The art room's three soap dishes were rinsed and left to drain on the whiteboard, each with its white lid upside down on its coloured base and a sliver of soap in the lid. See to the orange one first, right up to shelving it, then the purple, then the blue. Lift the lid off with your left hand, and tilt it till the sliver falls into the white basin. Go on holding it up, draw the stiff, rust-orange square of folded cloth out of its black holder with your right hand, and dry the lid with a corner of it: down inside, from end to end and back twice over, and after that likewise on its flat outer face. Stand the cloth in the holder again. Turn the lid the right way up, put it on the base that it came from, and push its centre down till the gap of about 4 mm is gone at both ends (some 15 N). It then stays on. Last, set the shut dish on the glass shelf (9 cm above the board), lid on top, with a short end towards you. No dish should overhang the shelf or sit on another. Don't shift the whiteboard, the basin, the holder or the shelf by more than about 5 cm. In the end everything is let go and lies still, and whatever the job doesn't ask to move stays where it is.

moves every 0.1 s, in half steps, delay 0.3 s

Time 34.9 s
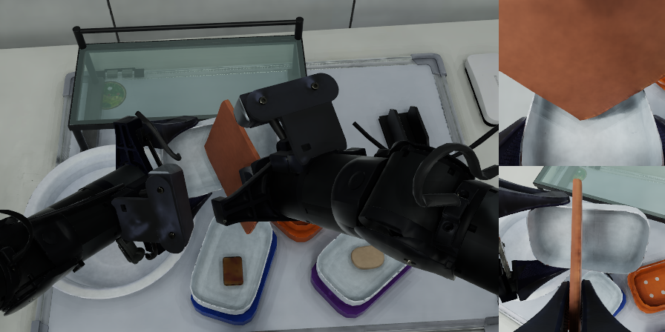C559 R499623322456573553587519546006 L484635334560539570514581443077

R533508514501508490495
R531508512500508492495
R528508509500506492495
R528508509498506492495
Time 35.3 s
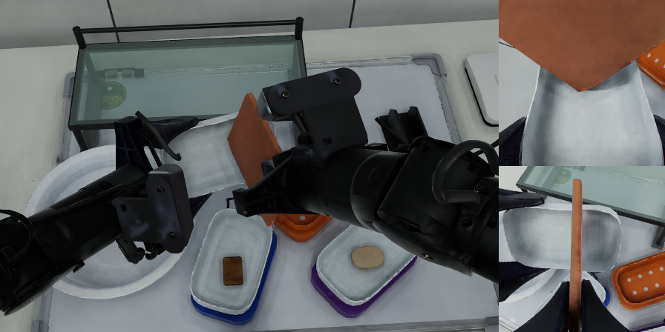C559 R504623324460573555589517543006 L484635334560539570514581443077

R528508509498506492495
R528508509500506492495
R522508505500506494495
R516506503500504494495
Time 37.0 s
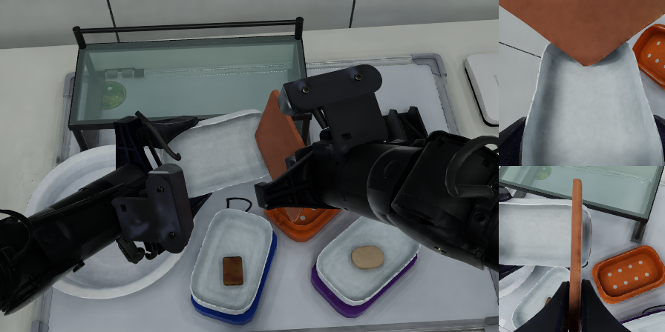C559 R509625326464575555591514540006 L484635334560539570514581443077

R425490472499482516495
R419488472499482516495
R423488474499482516495
R435490479499484514495
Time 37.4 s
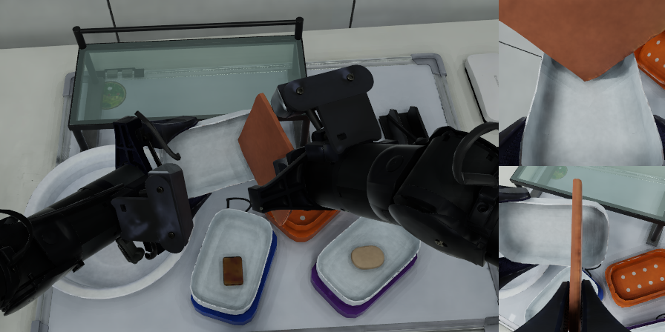C559 R503624324457574552587518546006 L484635334560539570514581443077

R447490483501488510495
R468492492502492508495
R486494497502496506495
R510498504504502502495
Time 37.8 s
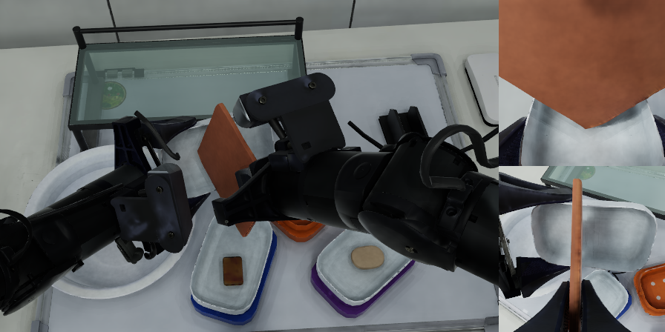C559 R495624321451573548583523551006 L483635334560539570514581443077

R527500511504506500495
R543502518504508496495
R551504521504510494495
R547506518502510494495
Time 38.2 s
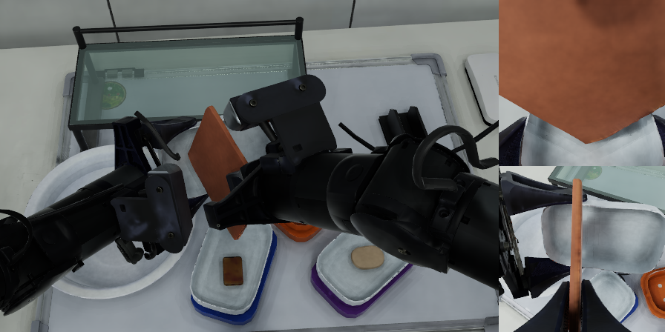C559 R495623321451572548583522551006 L484635334560539570514581443077

R541508514502508494495
R535508512500506496495
R530508507500506496495
R526508505
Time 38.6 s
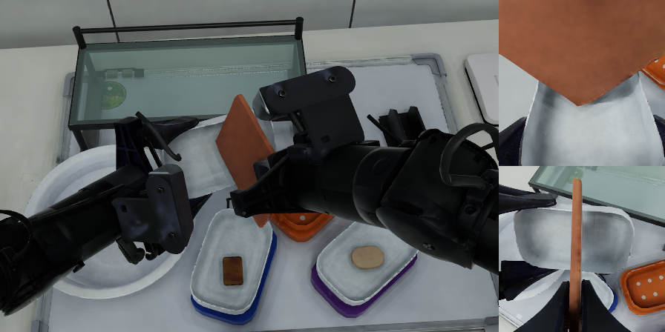C559 R502623324455573552586519547006 L484635334560539570514581443077

R522508505500504496495
R516506503
R516506501
R518508503500502498495
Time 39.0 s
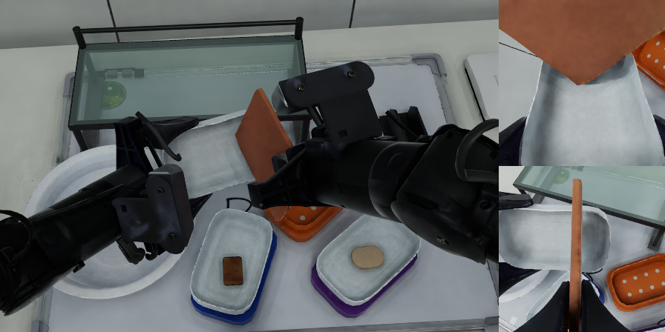C559 R506624326458573554588518544006 L484635334560539570514581443077

R518506503
R510504499
R506502496
R502502494
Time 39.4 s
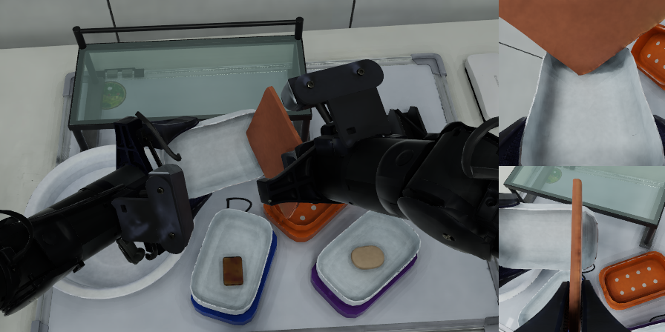C559 R509625327460574554589517542006 L484635334560539570514581443077

R502502496
R502502494
R500500494
R500500496
hold
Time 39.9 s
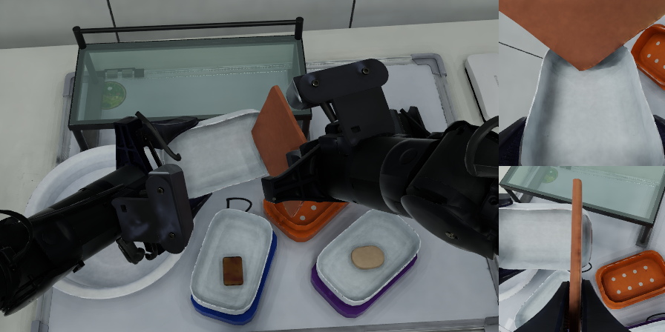C559 R509625327460574554589517542006 L484635334560539570514581443077

hold
hold
hold
hold
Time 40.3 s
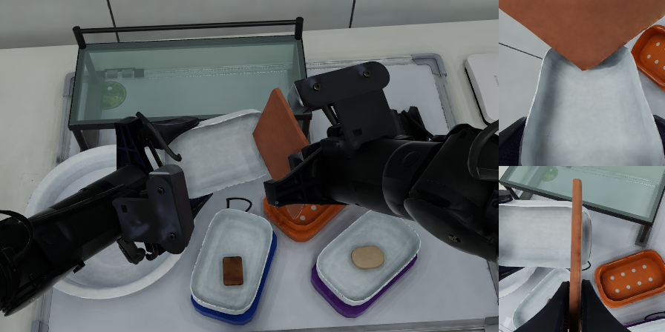C559 R510625326461574554589516543006 L484635334561539570514581443077

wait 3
R501492490
R505486482
R510474462 L498500500500498498490
R517466447498498500495
R523468449498496500495 L498496498491488484490
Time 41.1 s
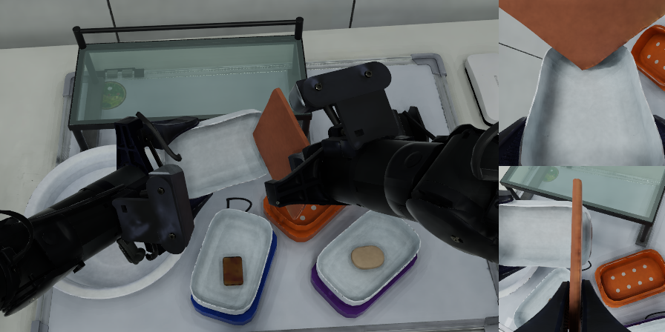C559 R510624326460573555589517543006 L484635334561539570514581443077

R526474459498494502495 L498492496481478471490
R523486473498492504495 L496488492468466452490
R521492481498488506495 L497488490461458442490
R521494489500488508495 L493490488455454438490
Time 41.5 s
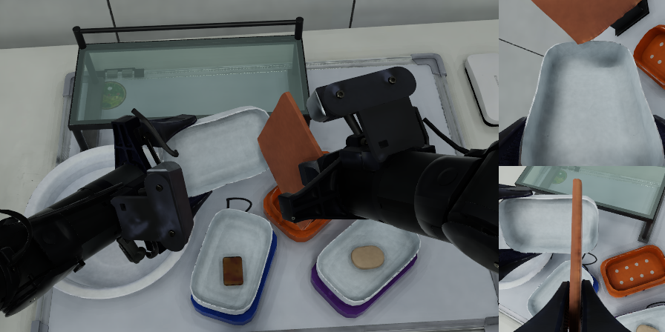C559 R512617319457572554587519545006 L484634334559537572522578442077

R518492491501488510495 L491492486453452436490
R514490495503488512495 L491492484451454433490
R512490497503488512495 L493492482451456433490
R510492499503490512495 L495492480451460433490
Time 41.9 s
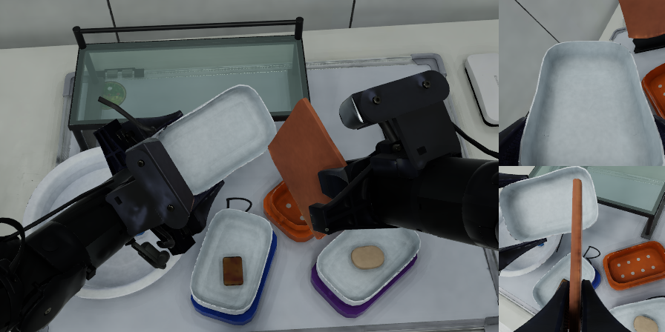C559 R516616316450570551584523550006 L484629333553533578559552438077

R508492500503490512495 L497490478451464433490
R504494502505490512495 L501484478449466431490
R502494502505490512495 L505478478451468429490
R500494504505490512495 L509476478450472427490
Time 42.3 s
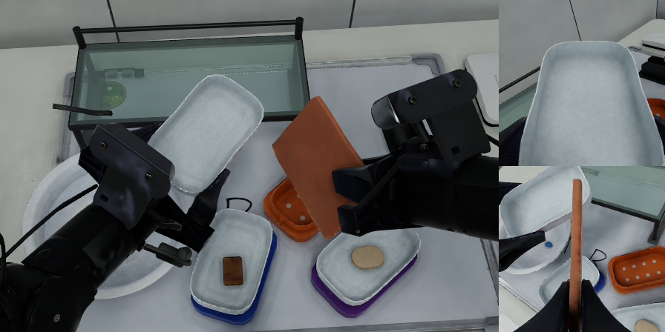C559 R519615316443566549579527555006 L483627330546535582585510448077

R500494504505490512495 L509476478450476427490
R498494504507490512495 L511476479449482429490
R496496504507490514495 L513474479449486431490
R496496504507490514495 L511474481451488433490
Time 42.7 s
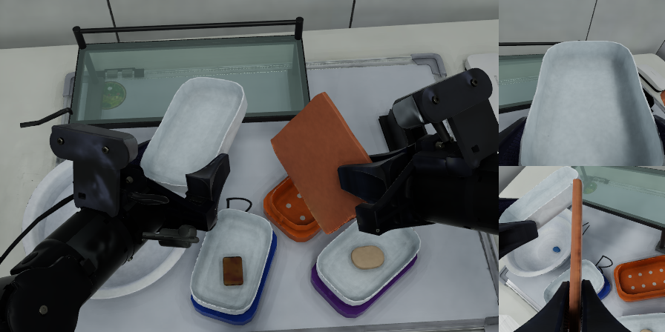C559 R519614317436560548574531560006 L483623327545538580587463469077

R496496506507490514495 L509472480451488435490
R494496504505490512495 L509472482451490439490
R492498502503490512495 L509472482453492444490
R490502499501490510495 L509474482456494450490
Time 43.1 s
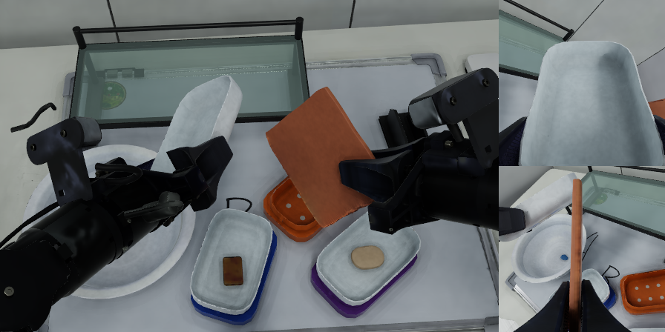C559 R520613318430553548569534564006 L484618324553540575568427491077

R490506498501490510495 L509474482460494456490
R490508498500490508495 L509478484466496462490
R488508497500490508495 L507480486470498468490
R480506499498492506495 L507486488477500477490
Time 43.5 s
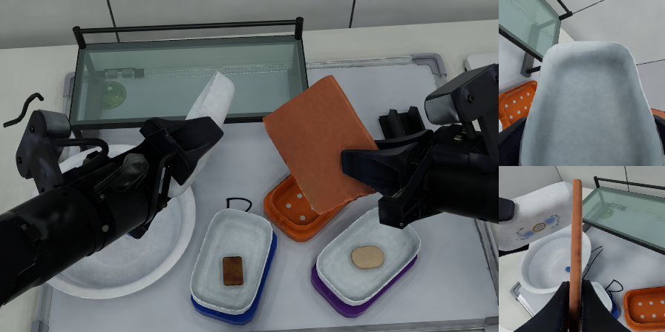C559 R520612320425546548565534568006 L485613322561540568542410515077

R474504501498492506495 L506490490483500483490
R474502501496494504495 L504494494490502492490
R474500501498494502495 L504496496494502496490
R480498503 L504498496
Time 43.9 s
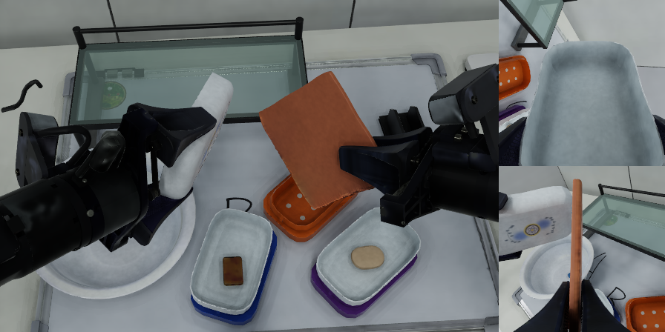C559 R519612321423543548562535570006 L485611321565540565528408528077

R486496503 L504498496
R488496501 L504498496
R490496499
R490496499
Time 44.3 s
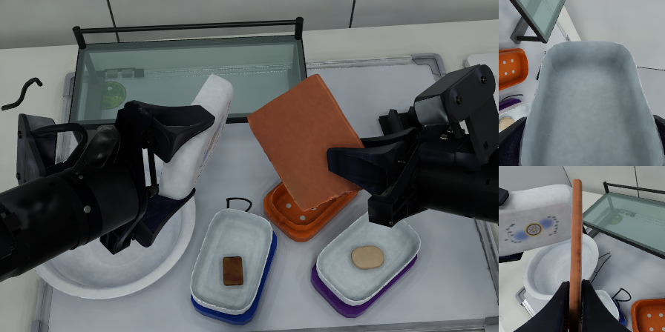C559 R517613321422543546562536570006 L485610320566540564525408531077

R490496499
R492496500
R494498498
hold
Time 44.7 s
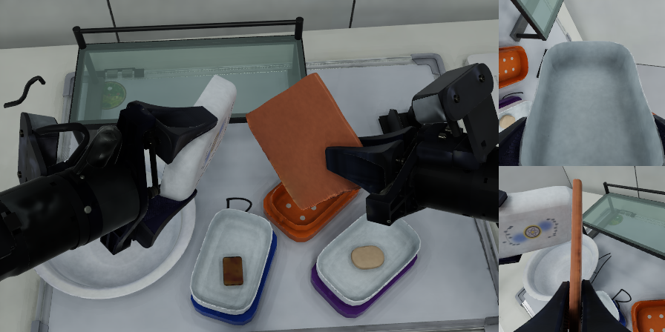C559 R516612321422542546561536570006 L486610320566540563527409531077

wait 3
R494500502498500500495
R488500503496500500495
R490500503
R490502503
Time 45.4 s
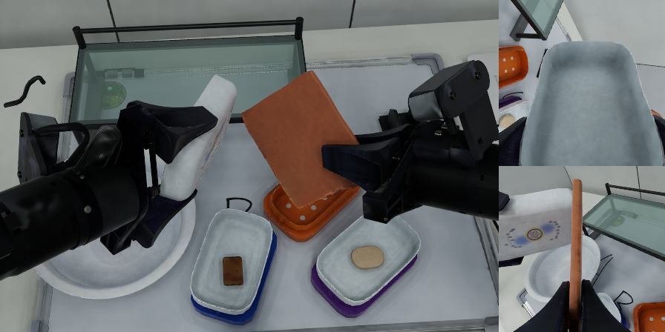C559 R515612321422542545561536571006 L486610320566540563526409531077

R492502506498500498495
R494502506
R498502504
hold
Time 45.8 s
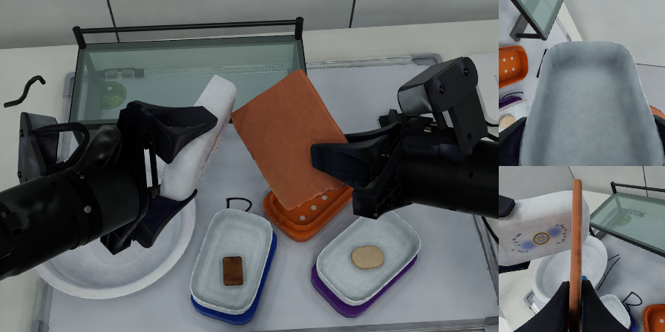C559 R512611321421542544560539570006 L486610320566540563526409531077

hold
hold
R502504502
hold
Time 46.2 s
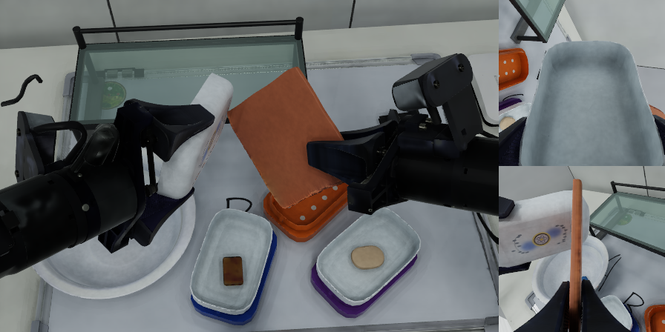C559 R512611321421543543560540569006 L485610321566540564526409531077

hold
hold
hold
hold
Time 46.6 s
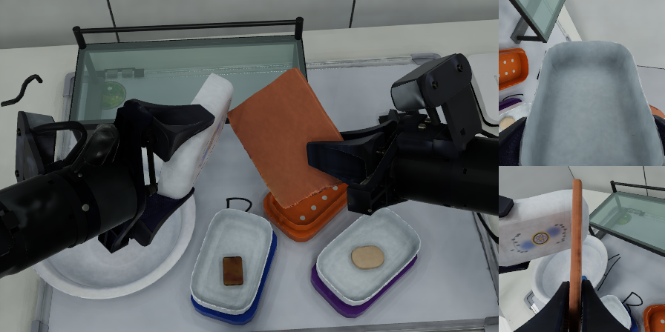C559 R512612321421543543560540570006 L485610321566540564526409531077

R500498494
R499494486502498500495
R494488466502496502495
R491480447502492504495
R488474429500490504495
R486470421500490504495
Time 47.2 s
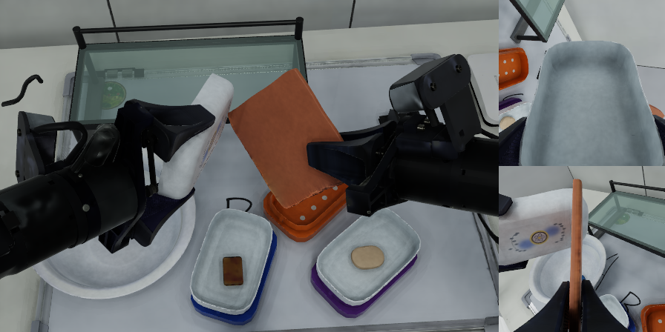C559 R512611321421543544560538571006 L485610320566540563526409531077

R484472421500490504495
R486474427500492504495
R489482445500494504495
R492486460
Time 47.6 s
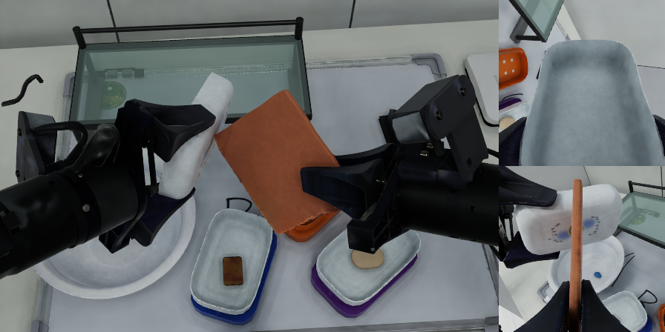C559 R509607310418541540555538574005 L485610320566540564526408531077

R499496484
R504502500
R509510520498502500495
R510516539496504500495
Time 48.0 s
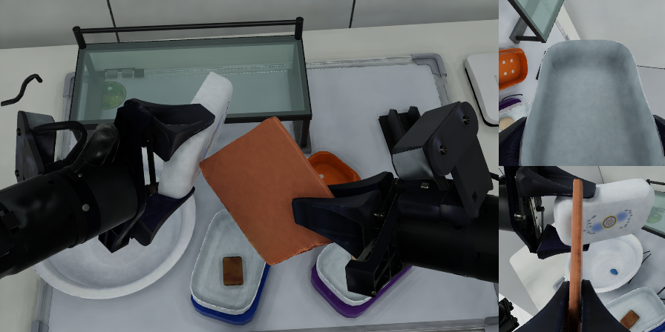C559 R508604304417541538553537576005 L485610321566540564526408530077

R513526557494508500495
R513526567494508500495
R511522567496508500495
R509520563496506500495
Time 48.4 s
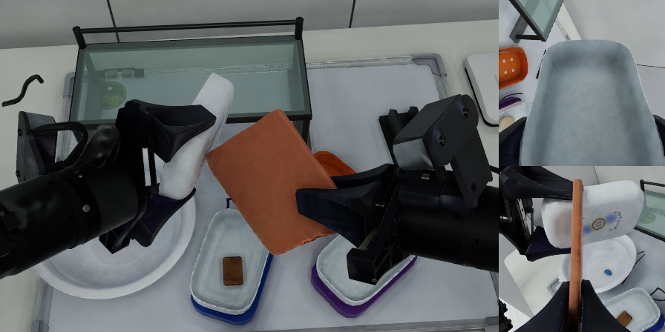C559 R509607309419542540556537574005 L486610320566540563526409531077

R508512546
R504506532498504502495
R502498506
R501492488498498504495
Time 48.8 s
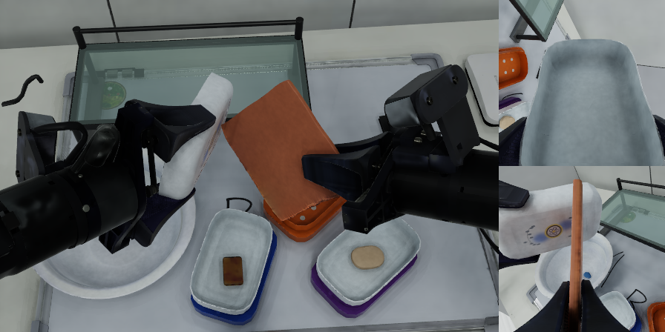C559 R511612320422544544560537571005 L486610320566540563526409531077

R496482466500496506495
R493476448500494506495
R490472429500492506495
R488472421500490506495
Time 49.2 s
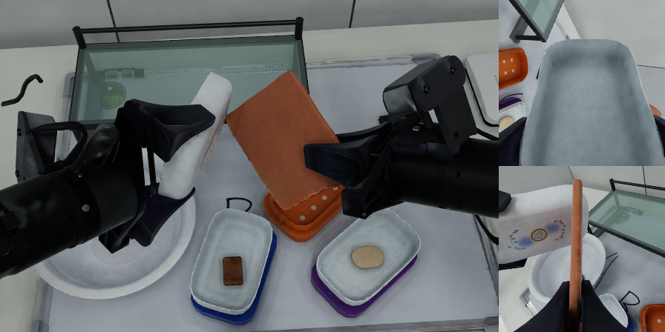C559 R512612321422544544560537571005 L485610320566540563526408531077

R488474423500490504495
R488476429500492504495
R491482445500494504495
R494486460
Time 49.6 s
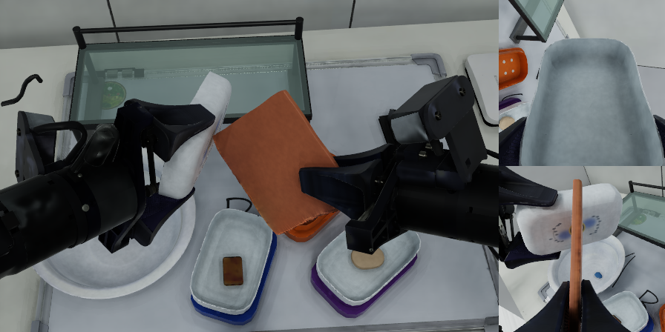C559 R509607309418541540555538574005 L485610320566540564526408530077

R499494484
R502500500
R507508520498502500495
R508516536496504500495
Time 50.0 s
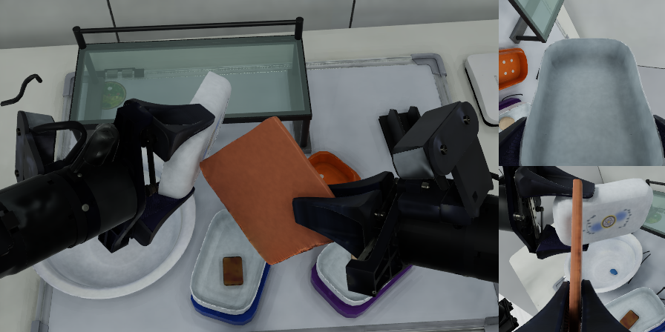C559 R508605304417541539554537576005 L485610320566540564526408530077

R511522553494506500495
R509520555496506500495
R508514546496506500495
R504510538
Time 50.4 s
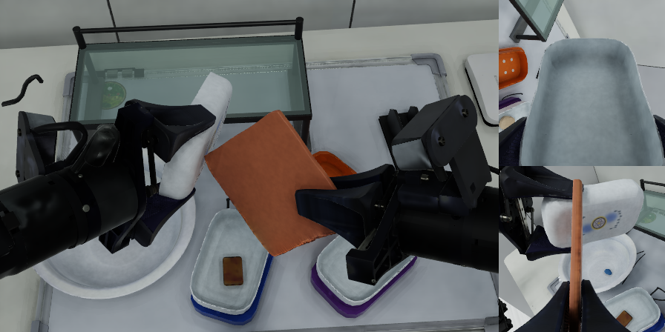C559 R509607309418542540556537574005 L486610320566540563526408530077

R504506532
R503504526498502504495
R501502520
R499500516498502504495
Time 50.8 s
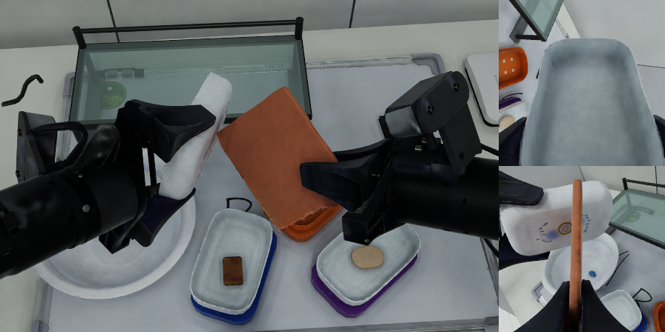C559 R510610316420544542558537572005 L486610320566540563526408530077

R499498512
R501498514498502502495
R501498516
R501498516
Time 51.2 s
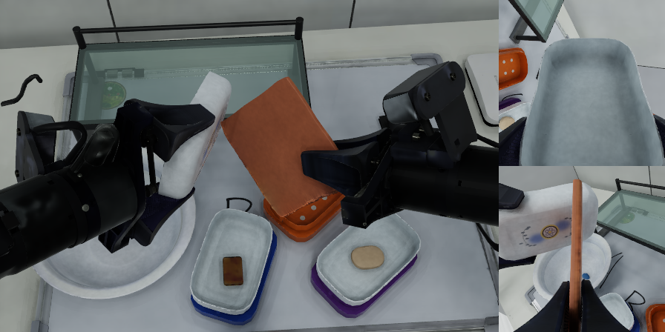C559 R511612319421544543559537571005 L485610321566540564526408530077

R499498510
R500496504
R498494500
R498494500
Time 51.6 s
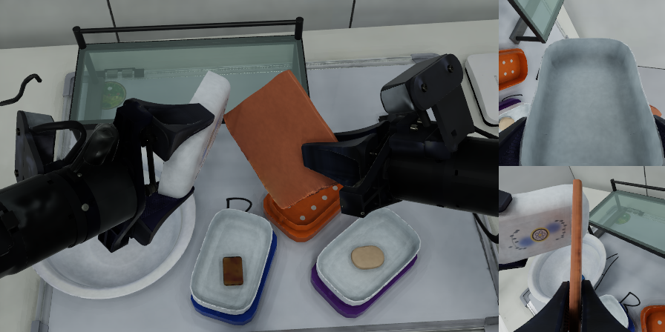C559 R511613322422545544560537571005 L485610321566540564526408530077

R500494500
R498494500
R498494500
R498494498
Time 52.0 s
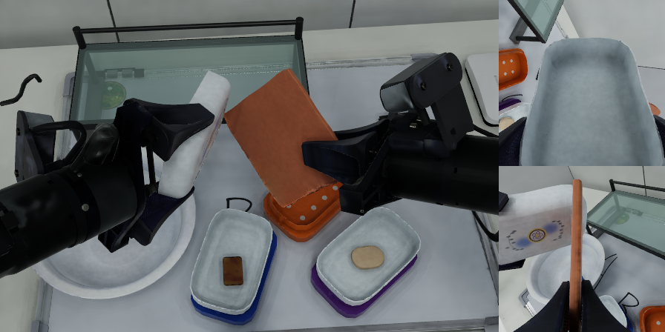C559 R511613322422544544560537571005 L485610321566540564526408530077

R498494498
R498496498
R498496498
R498496498
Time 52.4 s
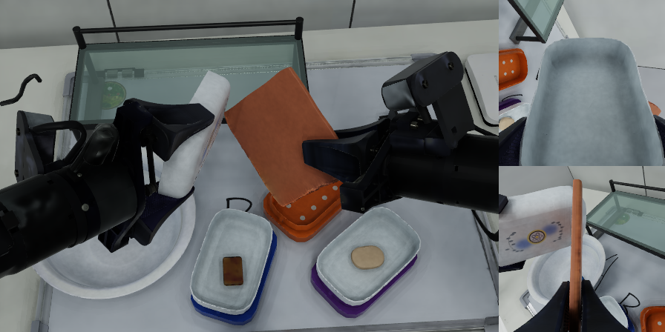C559 R511612322421544544560538570005 L485610321566540564526408530077

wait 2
R501494490
R501492482
R500486464500498502495
R495484446502494502495
R493486434502492500495
R491490433502492498495
R493496444502492498495
R494498456502494498495
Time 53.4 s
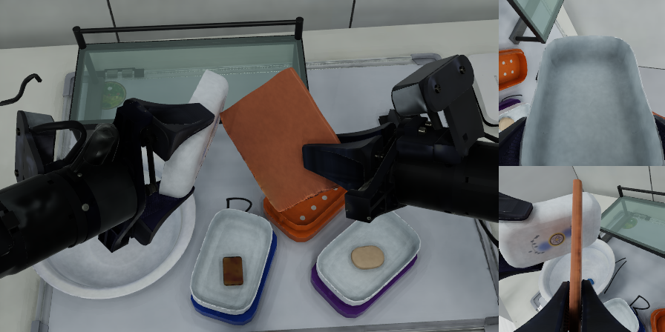C559 R510607316419540542557539572005 L485610321566540564526408530077

R496500464
R498502468500496498495
R497502472
R497504476
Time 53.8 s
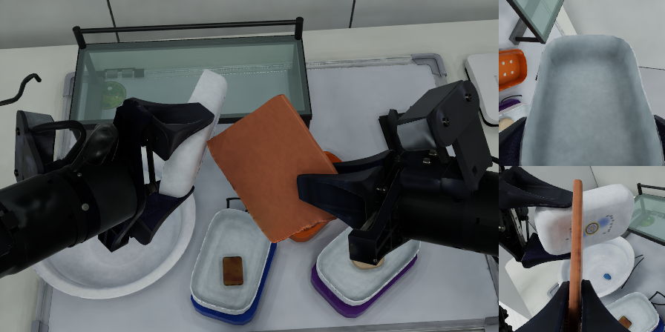C559 R509605308417540539554539574005 L485610321566540564526408530077

R499506482
R499506484502498496495
R499504482
R497502480
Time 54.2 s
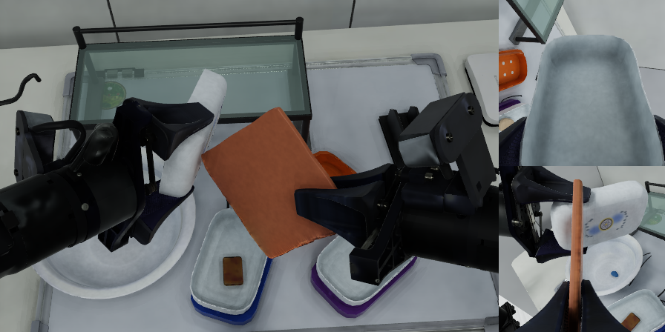C559 R508604305416540538553540575005 L485610321566540564526408530077

R497504482
R499504484
R499504486
R499504486
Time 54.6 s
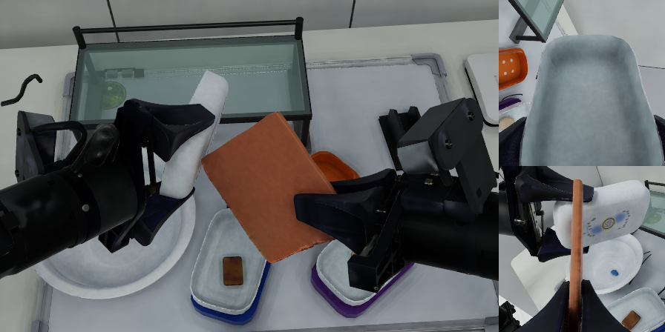C559 R508604304417540539554539575005 L485610320566540563526408530077

R497504486
R497504486
R499504488
R498502492
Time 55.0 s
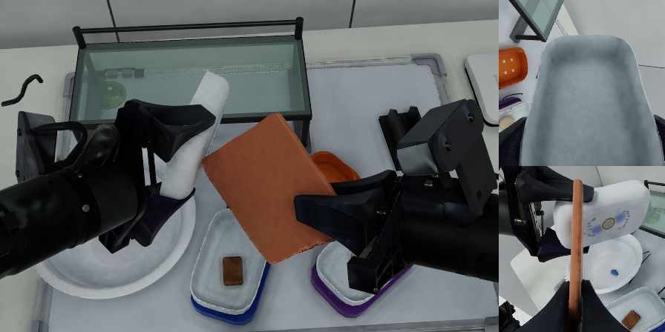C559 R508604304417540539554539575005 L486610320566540563526409531077

R500504500
R504504508
R505504512
R503504510
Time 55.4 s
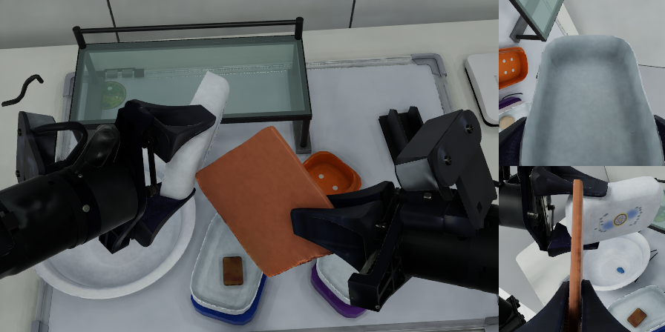C559 R507603300416540536551538577005 L486610320566540563526409530077

R504504508
R504504508
R504502508
R502502508
R502502506
R502502506
R502502504
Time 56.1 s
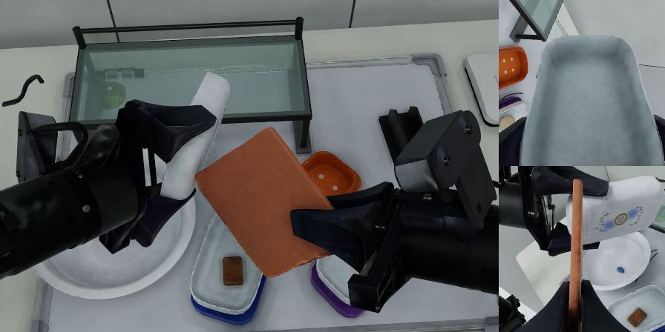C559 R507603301416540536551538577005 L486610320566540563526409530077

hold
hold
hold
hold
R508504502
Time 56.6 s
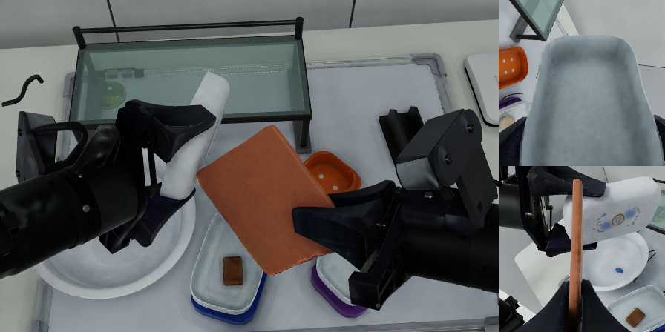C559 R507603301416540537552538576005 L486610320566540563526409531077

R518508503
R535518512498504496495 L500502502498500498490
R547526514494504494495 L500504502496498496490
R556536541491512484495 L500508502486498491490
R561544563487518475495 L500514502479496487490
R564554585484526469495 L500518504473494483490
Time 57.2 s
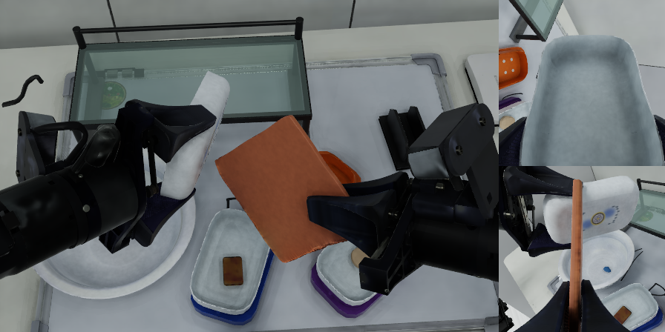C559 R513607306420543542558537573005 L486610320567540563526408530077

R567558597482530465495 L502514504471494479490
R569558602482530465495 L502512506471494479490
R571556604482530465495 L504512506471494477490
R571556604484530467495 L504510506471494477490
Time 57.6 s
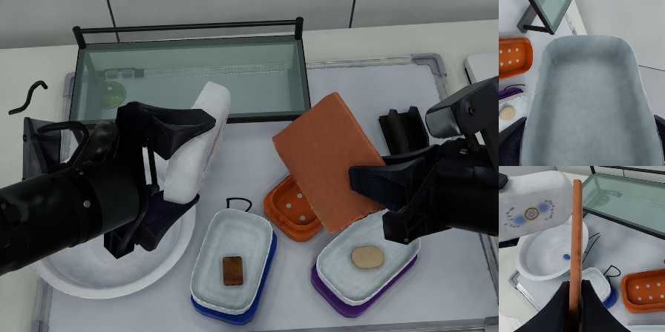C559 R524616320435558549573532560005 L486613321568543559519411542077

R571554604484532469495 L504508506473494477490
R569552600486530469495 L504508504473494479490
R569548598487530471495 L504508502475494479490
R564542587489526473495 L504506504477494481490
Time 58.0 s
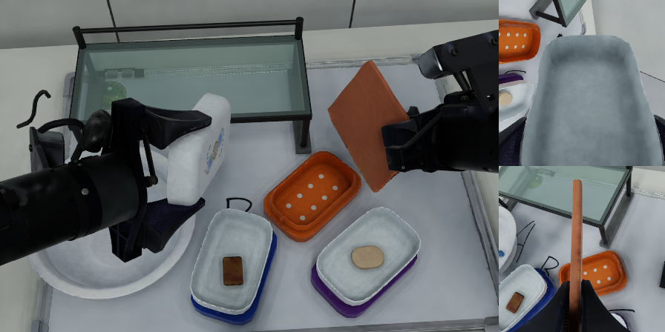C559 R536626338457573552588521543005 L486616322570544556508417556077

R558538579491524478495 L502506504477494481490
R549532565491520480495 L502506502481496483490
R543526552493518484495 L502504502483496485490
R534526540493514486495 L502502502487496487490
